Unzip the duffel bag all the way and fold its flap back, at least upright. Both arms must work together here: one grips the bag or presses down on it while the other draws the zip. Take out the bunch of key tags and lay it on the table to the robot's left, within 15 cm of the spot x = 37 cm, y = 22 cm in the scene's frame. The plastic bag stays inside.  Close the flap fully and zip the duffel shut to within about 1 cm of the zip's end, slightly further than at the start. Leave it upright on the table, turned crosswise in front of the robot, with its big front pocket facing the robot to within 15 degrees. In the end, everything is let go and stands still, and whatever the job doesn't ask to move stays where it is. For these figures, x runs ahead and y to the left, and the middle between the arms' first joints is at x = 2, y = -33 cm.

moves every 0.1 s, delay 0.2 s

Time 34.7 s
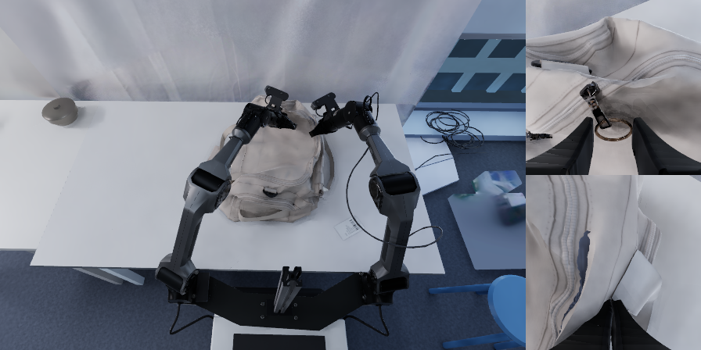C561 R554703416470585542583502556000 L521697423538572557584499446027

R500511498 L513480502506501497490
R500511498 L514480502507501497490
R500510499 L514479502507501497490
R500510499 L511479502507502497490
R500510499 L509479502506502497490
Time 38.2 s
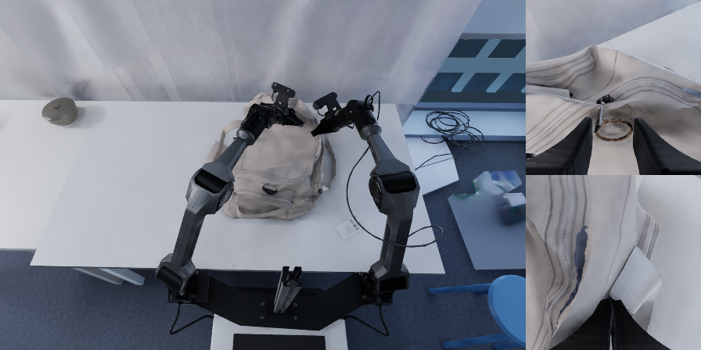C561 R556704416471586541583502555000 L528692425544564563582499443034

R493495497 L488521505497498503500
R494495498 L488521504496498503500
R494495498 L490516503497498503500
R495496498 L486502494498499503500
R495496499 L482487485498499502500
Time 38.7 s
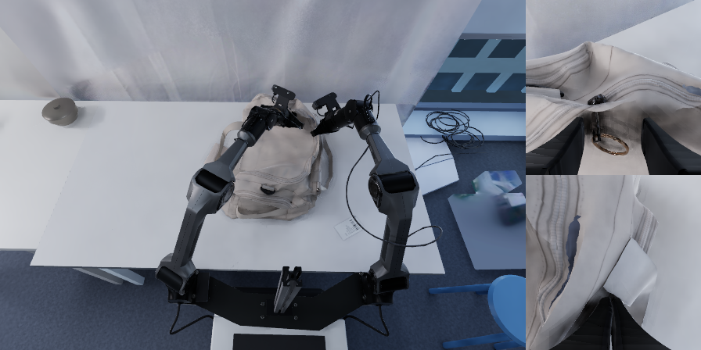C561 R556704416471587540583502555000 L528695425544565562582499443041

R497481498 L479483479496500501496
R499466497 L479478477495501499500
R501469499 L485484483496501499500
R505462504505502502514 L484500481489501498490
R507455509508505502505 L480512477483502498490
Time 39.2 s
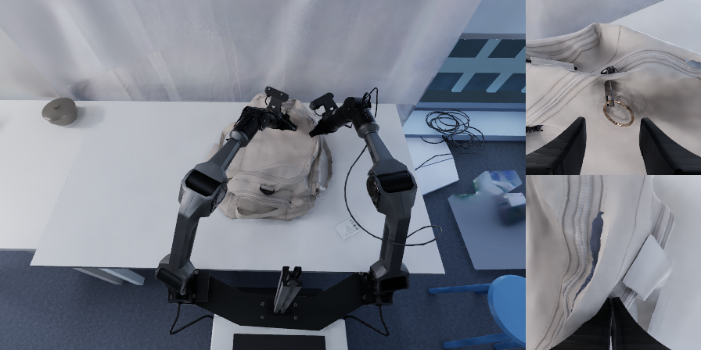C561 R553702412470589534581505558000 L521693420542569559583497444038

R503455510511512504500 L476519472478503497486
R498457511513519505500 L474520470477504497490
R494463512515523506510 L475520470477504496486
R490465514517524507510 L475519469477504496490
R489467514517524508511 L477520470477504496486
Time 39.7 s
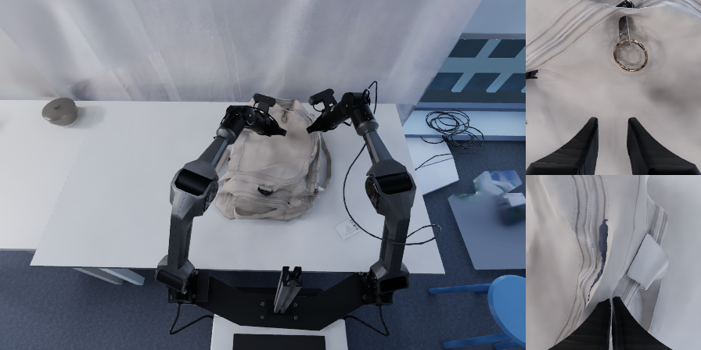C561 R551697411473590536587507549003 L512700411545580539581481445018

R494468515517526507506 L479521471477505496490
R497468516517526507508 L486527479484504497500
R497466516517526508506 L492535485491503498500
R497465516517525508508 L497533491496502499500
R495465515517525508506 L500526496
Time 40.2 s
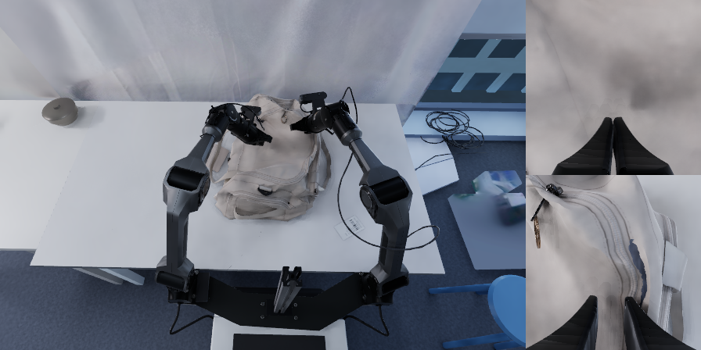C561 R541696411483585550598507521019 L502709401550586514578463450000

R494465514517524508508 L501519500
R494466514517524509506 L501518500
R493467515517523509508 L500517501
R493468515516523509506 L499517501
R492470514515523509508 L499517500
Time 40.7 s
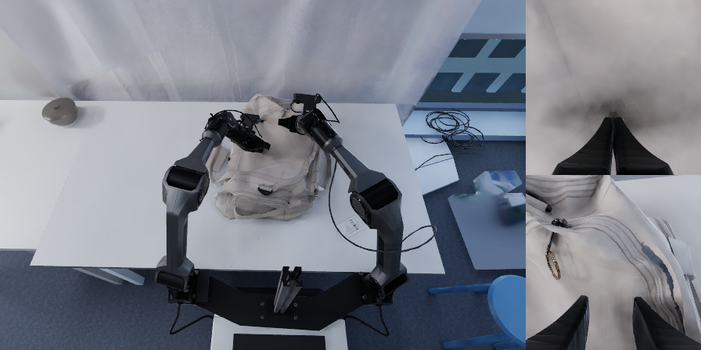C561 R535693412499578562599511489032 L502715400552585513577461449000

R492473514514523509506 L499516499
R492479514512515507500 L498516499
R493483514510508505500 L498516500
R495484514509503503500 L498516499
R498482514508501503500 L499516499
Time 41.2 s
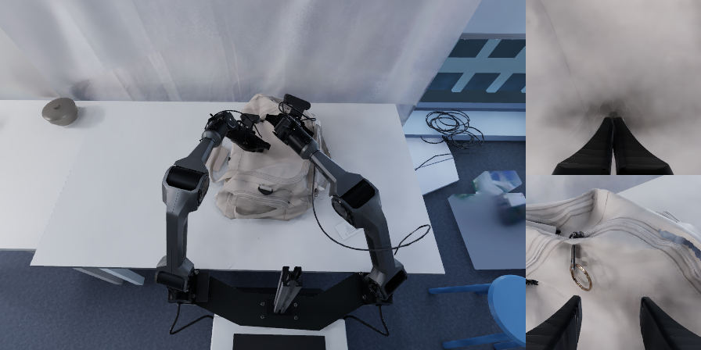C561 R526694413513572568592517464041 L502715400552584513576461449000

R499481514508501503500 L499517499
R500479514508501504500 L498516500
R501479514508501504500 L498516499
R501479514508500504500 L498516499
R501479514508500504500 L498516499
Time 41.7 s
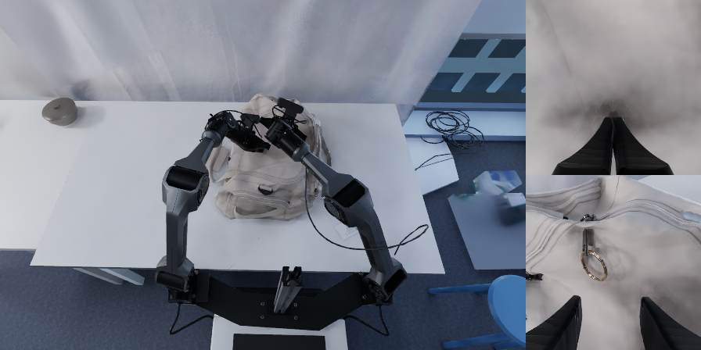C561 R523698414515572568591517462041 L502715400552584513576461449000

R501478514508500504500 L498516499
R503476514508500504500 L499516499
R504475514508500504500 L498516499
R504475514508499504500 L498516499
R504475514508499504500 L498516499
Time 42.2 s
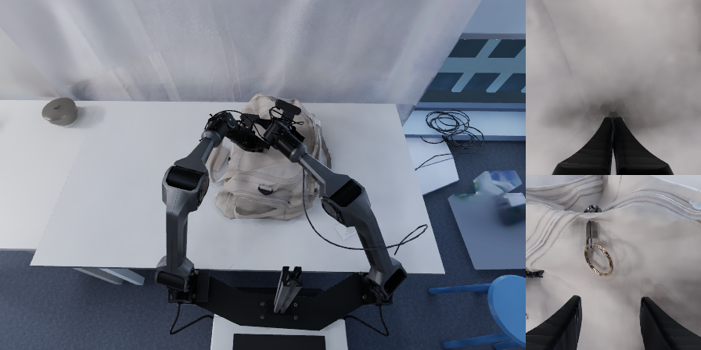C561 R522699414515572568591517462041 L502715400552584513577460449000

R504475514508499504500 L499516499
R504475514508499504500 L498516499
R501476512508499503500 L499516499
R502479510507499503500 L499516498498500502500
R501484507505499503500 L499516497498501502500
R500490503503500502500 L499515496497501502500
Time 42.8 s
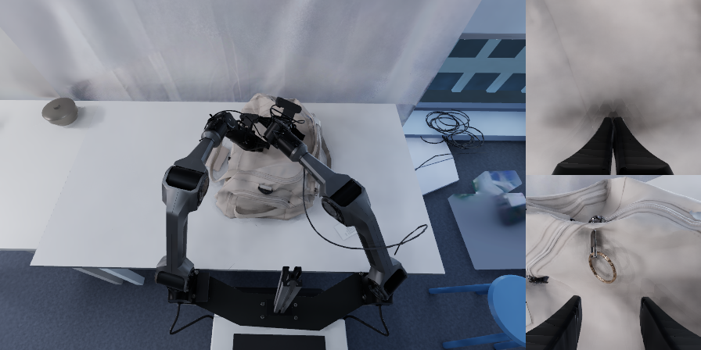C561 R522697416515570570591518463041 L502715401552584515577461450000

R501496500 L499515496497501503500
R502501498 L499515496497501503500
R502504498 L500515496497501502500
R502504498 L499514496497501502500
R502504498 L499515496497501502500
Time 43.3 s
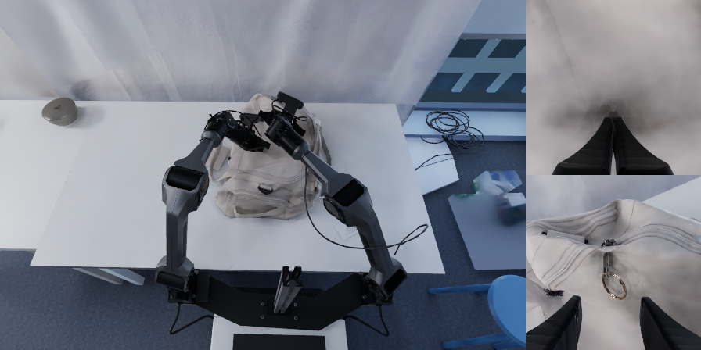C561 R521692418512566574591523465041 L502715401553584515577461450000

R501504498 L500515496497501502500
R501503498 L500514496497501502500
R500503499 L499514496497501502500
R500502500 L499514496497501502500
L500515496497501502500
L500515496497501502500
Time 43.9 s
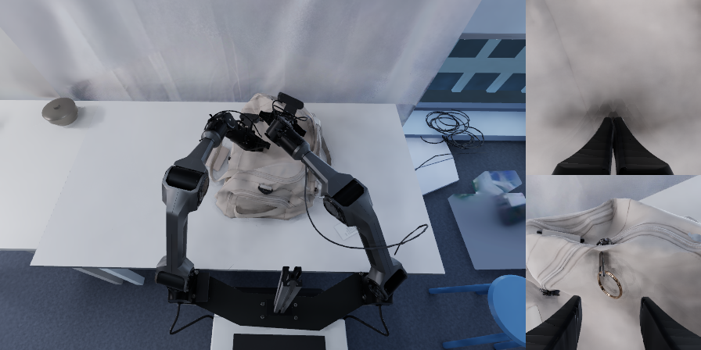C561 R522693418513567573590522464041 L502715401552584515577461450000

R500503502499493500500 L500514496497501502500
R501505504499486499500 L500514496497501502500
R501506505499480499496 L499515496497501502500
R503504507500478500500 L499515496497501502500
R504502507501478500495 L500514496497501502500
R503502506501478500500 L500515496497501502500
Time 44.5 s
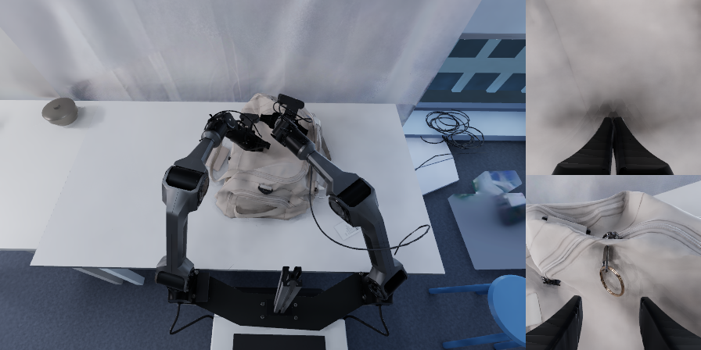C561 R522695418503568573595521477039 L502715401552584515577461450000

R502502506501478500500 L499515496497501502500
R502502505500477500500 L499514496497501502500
R502502505500477500494 L499514496497501502500
R502501505501478500494 L500514496497501502500
R502499504502485501500 L499515496497501502500
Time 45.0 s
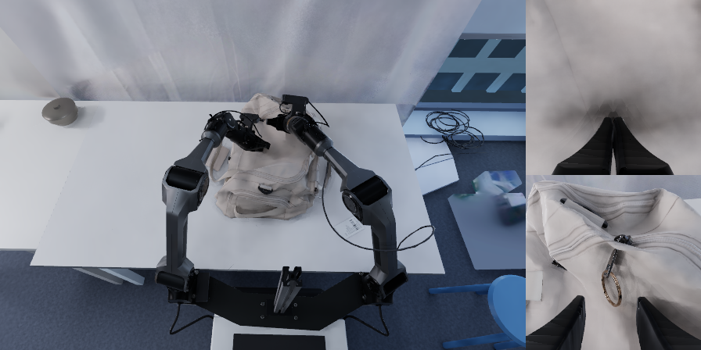C561 R523697420481570569598520506035 L502715401552584515577461450000

R501497502502492501500 L499514496497501502500
R501497501501498501500 L500514496497501502500
R501496501 L500515496497501502500
R502496501 L499514496497501502500
R502496501 L499514496497501502500
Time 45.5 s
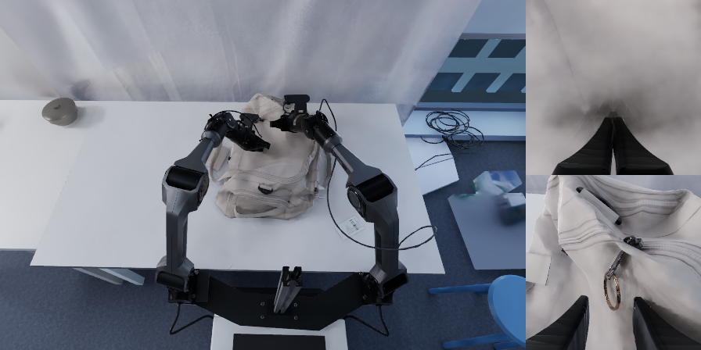C561 R523699421470570565595520522031 L502715401552584515577461449000

R501496501 L500515496497501502500
R502497501 L500515496497501502500
R502498501 L499514496497501502500
R501499501 L499514496497501502500
L500515496497501502500
L499515496497501502500
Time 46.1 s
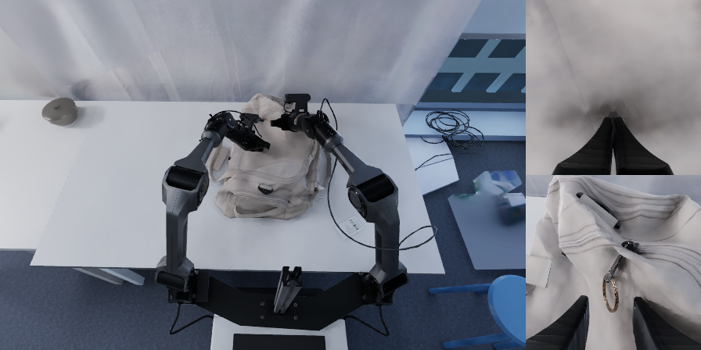C561 R524697421470569565595520522031 L502715401552584515577461449000

L499514496497501502500
R498503503 L499514496497501502500
R497505505 L500515496497501502500
R496506506 L499514496497501502500
R495507508 L499515496497501502500
R496505507 L499515496497501502500
R496507506 L499514496497501502500
R496509506 L499515496497500502500
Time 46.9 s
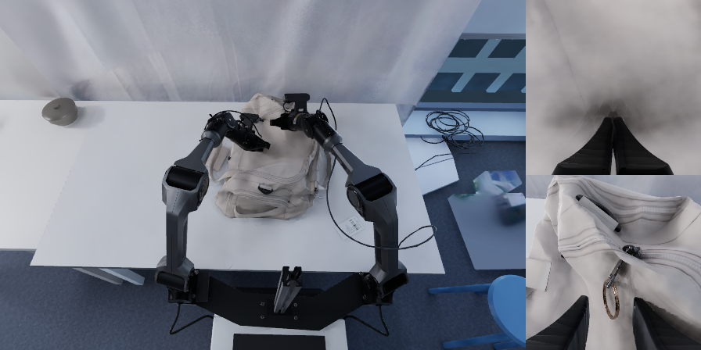C561 R523698422470569566595521522031 L502715401552584515577461449000

R497509505500500500470 L499515496497500502500
R498509504499500500470 L499515496496501502500
R499506503499500500486 L499515495496501502500
R499504502 L500514495497500502500
R499503501 L499514496497500502500
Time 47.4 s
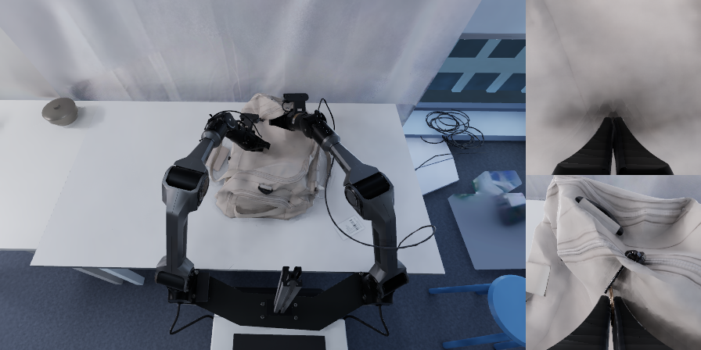C561 R522699424469569566595521522002 L502715401552584515577461449000

R499504502 L499515496496500502500
R500503501 L499514495496501502500
L499514495496501502500
L500514496496500502500
L499514496496500502500
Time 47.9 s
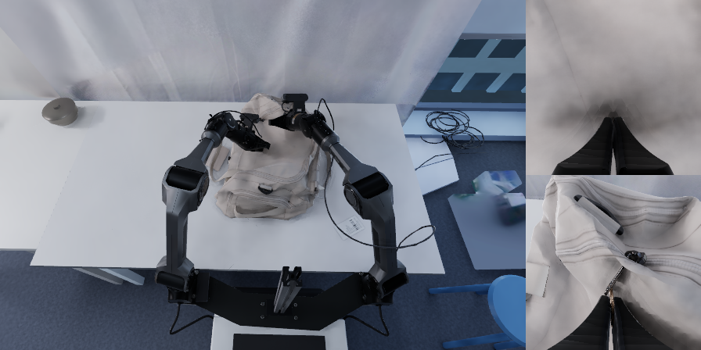C561 R522700424469569566595521522002 L502715401552584515577461449000

L499515495496501502500
L499514495497501502500
L499514496497500502500
L499514496496500502500
L500514495496501502500
L500514495496501502500
L499514496496500502500
L499514495496500502500
L499514495496500502500
R502493498 L499515495497501502500
R505486496 L499514496497501502500
R507480496 L500514495496501502500
R507474495 L499514495496500502500
R510472501 L499514495496500502500
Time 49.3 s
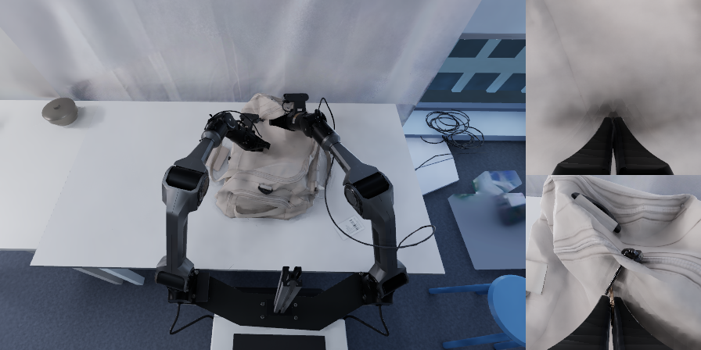C561 R523700423470570565595521522002 L502715401552584515577461449000

R512472506503500501500 L499515495496500502500
R515472512504500501500 L499515496496501502500
R518473516504501501500 L499515495496501502500
R522480519504502501500 L499515494496501502500
R527492520503502501500 L499515494496501502500
